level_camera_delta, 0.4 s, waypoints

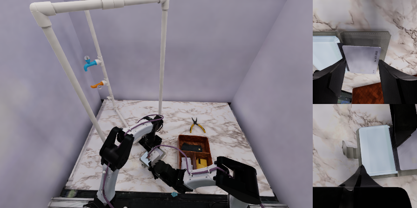R -27 799 284, -63 48 62, 70 1 71, 0. L -6 806 388, -2 100 -1, 65 2 76, 53. Camera 834, 1 71 71, 100 -1 0

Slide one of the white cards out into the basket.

R514525493495499488500 L487450506501501499495
